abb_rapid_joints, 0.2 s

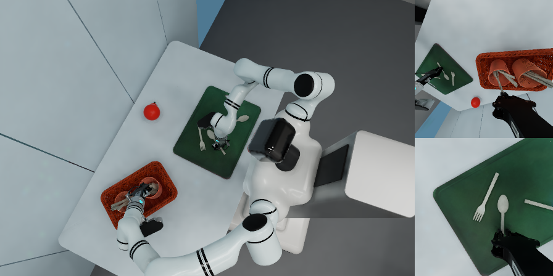R joints 53 105 -157 -81 -125 -67 -70, 211 -95 19, -4 3 -100, -55 -84 0, 17. L joints -50 -58 158 66 33 37 54, 436 228 189, 30 -46 -83, 64 75 -19, 2. Camera 138 242 1312, 11 -26 -96, -92 -39 0
T_ROB_R: MoveAbsJ [53.0,104.8,-156.9,-81.2,-124.8,-66.9,-70.1], vmax, fine, tool0;
T_ROB_R: g_MoveTo 17.1;
T_ROB_L: MoveAbsJ [-50.0,-57.7,158.2,66.4,33.4,37.2,54.0], vmax, fine, tool0;
T_ROB_L: g_MoveTo 2.4;

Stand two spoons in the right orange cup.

T_ROB_R: MoveAbsJ [52.3,105.2,-156.0,-81.0,-125.6,-67.4,-71.0], vmax, fine, tool0;
T_ROB_R: g_MoveTo 16.5;
T_ROB_L: MoveAbsJ [-49.6,-58.6,158.3,66.0,33.6,36.5,54.4], vmax, fine, tool0;
T_ROB_L: g_MoveTo 0.0;
